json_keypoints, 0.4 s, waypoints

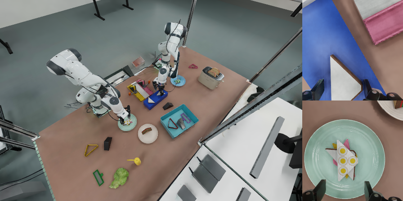R 326 -438 109, 0 0 -100, 83 -56 0, 64. L 325 93 77, -1 -1 -100, -88 48 0, 65. Camera 871 -572 1204, -40 38 -83, 68 73 0
{"right": {"points": [326.3, -437.8, 229.0, 291.1, -414.4, 109.1, 361.2, -461.2, 109.0]}, "left": {"points": [326.2, 94.0, 196.7, 287.9, 113.9, 76.9, 362.5, 72.8, 76.5]}}

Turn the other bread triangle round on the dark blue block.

{"right": {"points": [326.4, -437.8, 229.0, 291.0, -414.3, 109.1, 361.3, -461.3, 109.0]}, "left": {"points": [324.8, 96.8, 198.9, 286.9, 117.3, 79.1, 361.7, 76.0, 78.8]}}
